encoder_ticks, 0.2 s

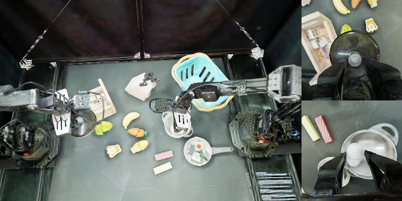R joints -19 0 35 27 49 -28, 36 -129 67, -27 23 -93, 95 -10 -30, 36. L joints 7 -35 37 1 71 -2, 33 238 207, 5 -30 -95, -99 -14 -1, 26. Camera -252 -10 973, 42 -2 -91, -5 -100 0
1826,2052,2445,2353,2606,1733,36,2125,1645,2469,2061,2851,2021,26

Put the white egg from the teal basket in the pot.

1832,2078,2466,2374,2573,1714,30,2125,1645,2469,2061,2851,2021,21
